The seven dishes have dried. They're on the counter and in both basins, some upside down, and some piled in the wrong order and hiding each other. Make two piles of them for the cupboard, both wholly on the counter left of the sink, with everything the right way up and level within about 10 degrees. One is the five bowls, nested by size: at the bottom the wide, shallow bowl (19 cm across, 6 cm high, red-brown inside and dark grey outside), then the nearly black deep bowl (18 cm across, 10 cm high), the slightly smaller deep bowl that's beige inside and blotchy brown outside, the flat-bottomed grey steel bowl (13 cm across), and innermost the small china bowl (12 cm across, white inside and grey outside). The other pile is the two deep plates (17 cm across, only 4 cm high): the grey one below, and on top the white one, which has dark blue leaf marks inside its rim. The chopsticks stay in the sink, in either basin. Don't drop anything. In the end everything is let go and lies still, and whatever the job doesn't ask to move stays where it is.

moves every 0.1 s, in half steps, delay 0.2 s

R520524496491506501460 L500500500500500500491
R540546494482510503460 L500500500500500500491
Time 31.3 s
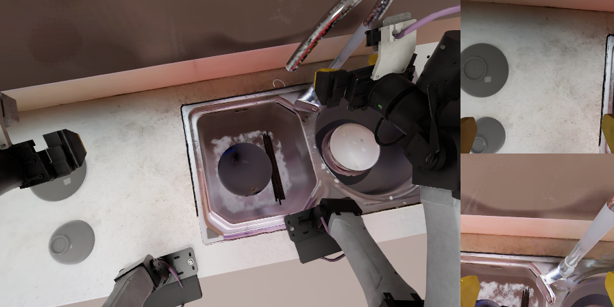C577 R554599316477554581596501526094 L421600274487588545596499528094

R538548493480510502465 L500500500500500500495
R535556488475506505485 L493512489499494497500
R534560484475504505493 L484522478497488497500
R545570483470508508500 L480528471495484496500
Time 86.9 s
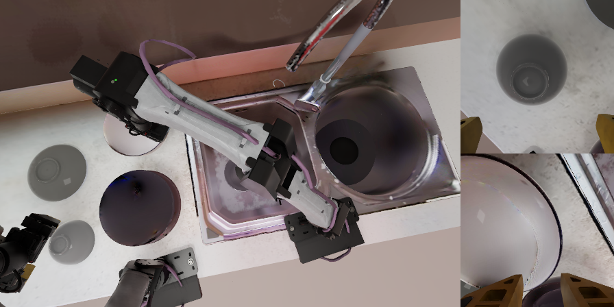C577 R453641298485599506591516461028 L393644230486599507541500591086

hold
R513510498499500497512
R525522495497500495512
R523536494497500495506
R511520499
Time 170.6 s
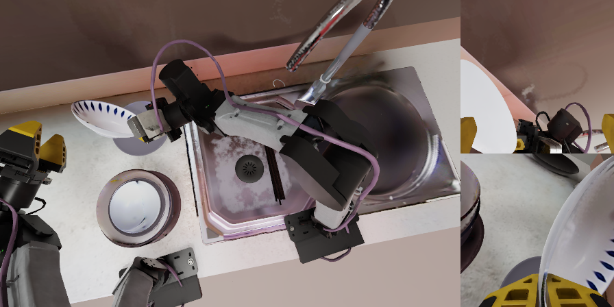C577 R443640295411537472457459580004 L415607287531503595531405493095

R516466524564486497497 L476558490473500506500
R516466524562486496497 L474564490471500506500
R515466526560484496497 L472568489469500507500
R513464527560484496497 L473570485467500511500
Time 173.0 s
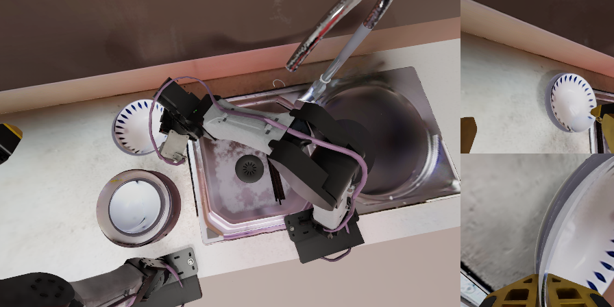C577 R455665306442581510420442516004 L387615285516565574585453523095

R484484499502498513497 L523540486483502480500
R484484499500498513497 L523538488486502479500
R484484499500498515497 L523538488486502479500
R484484499502498515497 L523536488488502479500
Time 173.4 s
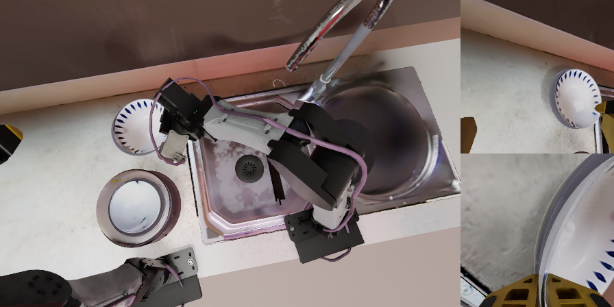C577 R454665306442581510421441515004 L387616285516567572586455523095

R484484499500498513497 L520532489489502482500
R486484498499498510497 L518522491492500485500
R490484497498498508497 L514514494495500490500
R492486498498498506497 L510508495496500492500
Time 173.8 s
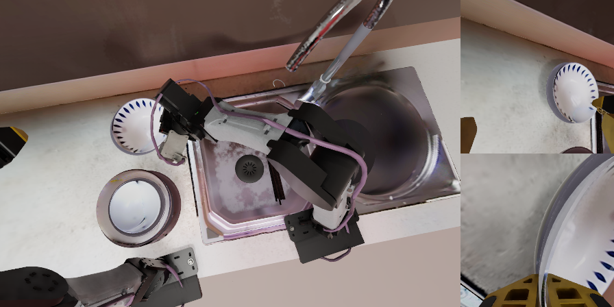C577 R453665307440579511422439514004 L388619284520569569584451524095

R494488498 L505508497
R496490499 L503506499
R497490501 L500504500
R497490501
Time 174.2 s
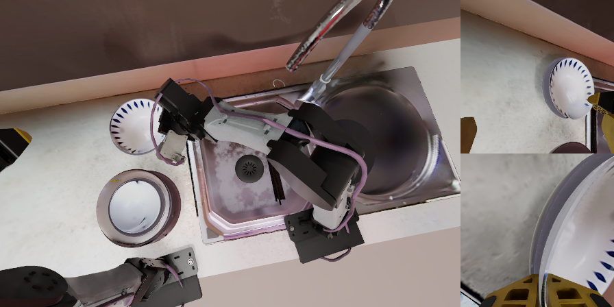C577 R453664306438578509424437515004 L390620283523570568582449525095

R497492501
R499492502
R499492502
R497492501
R499492502
R499492502
R499492502
R499492502
R499492502
R499492502
R499492502
R499494502
R499494502
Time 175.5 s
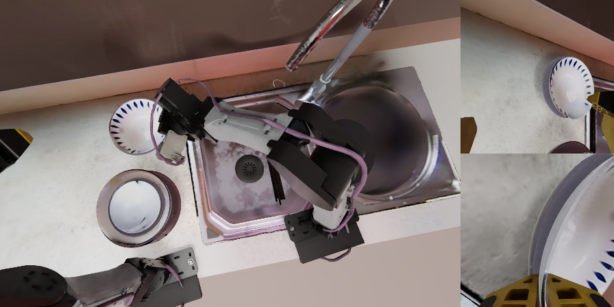C577 R452664306438578509424437515004 L390621283523570568582449525095

hold
hold
hold
R496498501500500500515
R493494502502500501515
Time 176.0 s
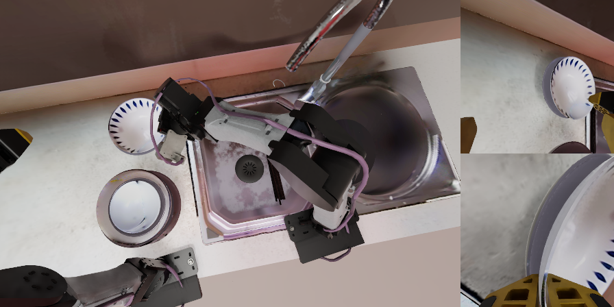C577 R452663306437577509424437515004 L390621283523570568582449525095

R509478499500500500512
R531474493
R552468487496500492500
R567468481493500489500
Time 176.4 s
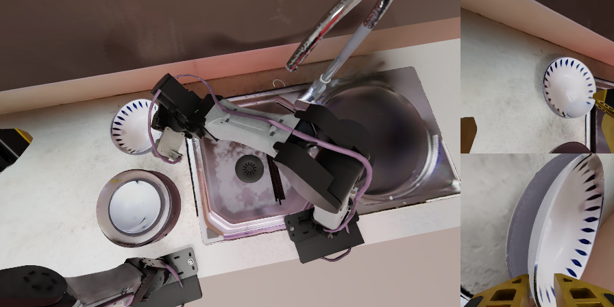C577 R451658307434574511427433513018 L390621283523570568582449525095

R562468482490500484500
R555484477486500477500
R543522478484500472500
R535546482484500472500
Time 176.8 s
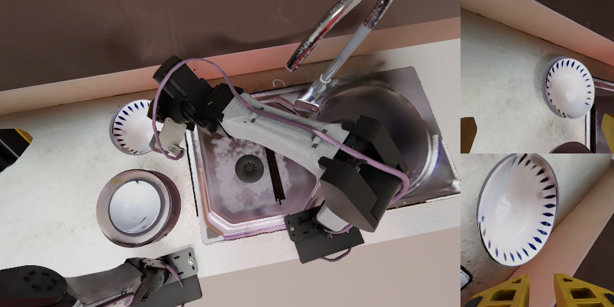C577 R454639307428568515433426509018 L390621283523570568582449525095

R534566484483500474500
R532572485485500474500
R527566487486500477500
R526564489488500477500
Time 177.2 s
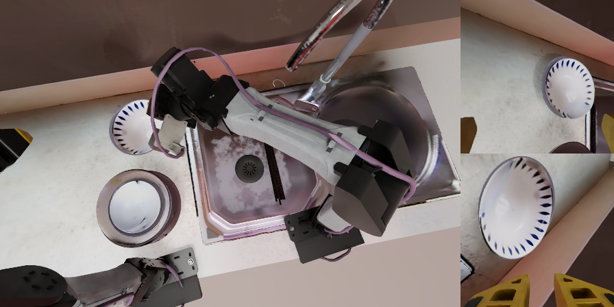C577 R455635306429569513431428510018 L390621283523570568582449525095

R524560491488502479500
R517554493491502482500
R513544498493502487500
R508530500496502492500
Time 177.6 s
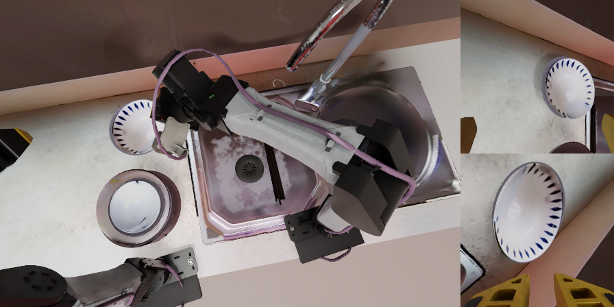C577 R457638305432573511428431511018 L390621283523570568582449525095

R506516502
R504508501
R503504503
hold
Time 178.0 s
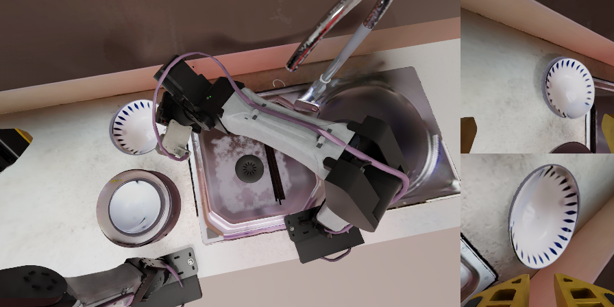C577 R459643304436576509425436513018 L390621283523570568582449525095

hold
R497496501
R497496501
R497496501
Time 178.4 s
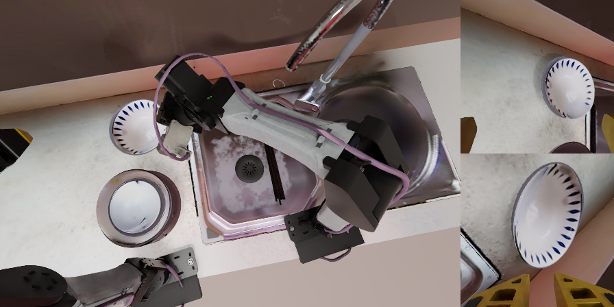C577 R459644305437577509424436514018 L390621283523570568582449525095

R498496499
R498496499
R498496499
R498496499
hold
R514488475504498499540
R528480450506496500540
R529476455506496500540
R527454448511494504537
R528450444513494504526
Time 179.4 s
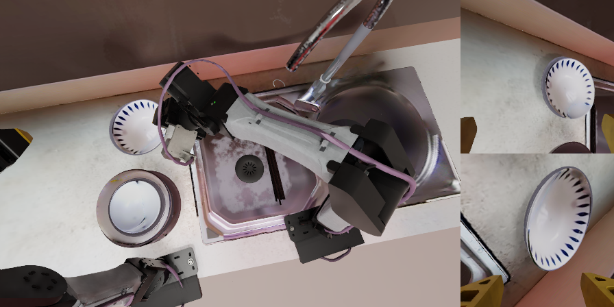C577 R462645301439578509423438514063 L390621283523570568582449525095

R539462437510494501508
R540462431510492501500
R544462432512494502500
R547468429511494499500
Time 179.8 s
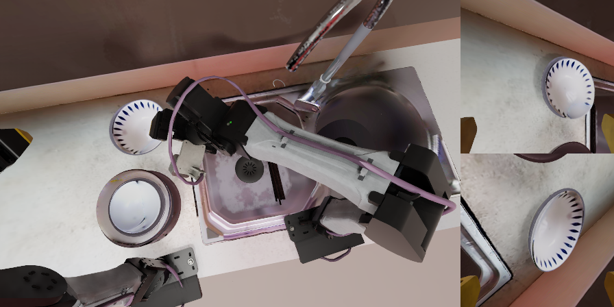C577 R467640292437577511424436508093 L390621283523570568582449525095

R552468426511494499500
R552470428511494499500
R554474429509496499500
R556476429509496499500
